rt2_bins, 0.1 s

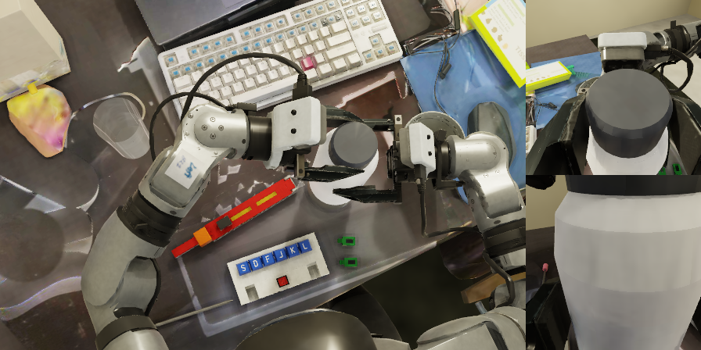R 254 -125 174, 29 96 -4, 96 -29 0, 72. L 253 -131 249, -30 -92 -26, -95 31 1, 53. Camera 108 26 984, 19 -6 -98, -30 -95 0

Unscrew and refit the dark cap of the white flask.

0 128 128 128 129 128 136 63 128 128 128 128 128 121 158
